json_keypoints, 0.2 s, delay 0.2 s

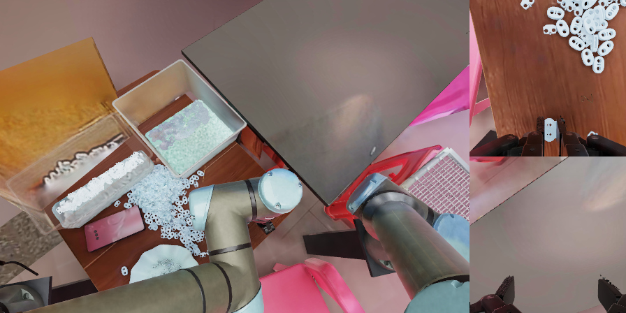R 375 -570 468, 47 -1 -88, 3 100 0, 88. L 147 -121 64, 0 1 -100, 94 35 0, 14. Camera 81 3 793, 31 -13 -94, -17 -98 8
{"right": {"points": [317.8, -568.9, 573.8, 372.8, -624.2, 467.9, 376.3, -516.7, 468.1]}, "left": {"points": [147.5, -122.2, 183.6, 163.1, -115.3, 63.5, 130.9, -127.3, 63.6]}}

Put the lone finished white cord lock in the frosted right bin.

{"left": {"points": [232.2, -80.9, 250.8, 241.7, -77.5, 130.8, 222.4, -82.9, 130.8]}}
